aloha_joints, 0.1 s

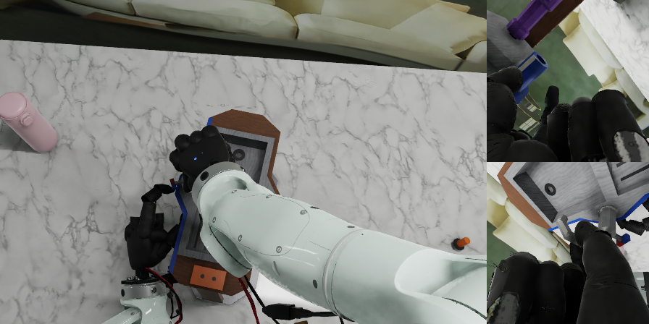R joints 54 -90 -51 -113 54 22 -14, 437 64 322, -9 33 -94, -97 -25 0, 2, tips 26 -143 178, 15 -154 178, -10 -138 116, 10 -132 107, 20 -121 92. L joints 94 -54 -38 -104 8 12 69, 412 111 191, 67 -72 20, 73 68 -2, 42, tips -10 129 194, -5 181 199, -10 135 108, 3 134 100, 19 124 93. Camera 168 -31 1122, 34 3 -94, 8 -100 0
[1.640, -0.947, -0.655, -1.811, 0.135, 0.209, 1.206, 0.43, -0.010, 0.129, 0.194, -0.005, 0.181, 0.199, -0.010, 0.135, 0.108, 0.003, 0.134, 0.100, 0.019, 0.124, 0.093, 0.943, -1.574, -0.897, -1.968, 0.941, 0.388, -0.244, 0.03, 0.026, -0.143, 0.178, 0.015, -0.154, 0.178, -0.010, -0.138, 0.116, 0.010, -0.132, 0.107, 0.020, -0.121, 0.092]

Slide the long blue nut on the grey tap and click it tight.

[1.640, -0.791, -0.667, -1.861, 0.149, 0.189, 1.134, 0.45, -0.009, 0.129, 0.194, -0.005, 0.181, 0.199, -0.010, 0.135, 0.108, 0.003, 0.134, 0.100, 0.019, 0.124, 0.092, 0.948, -1.575, -0.900, -1.961, 0.936, 0.383, -0.231, 0.34, 0.015, -0.131, 0.188, 0.012, -0.164, 0.185, -0.010, -0.138, 0.116, 0.010, -0.132, 0.107, 0.020, -0.121, 0.092]
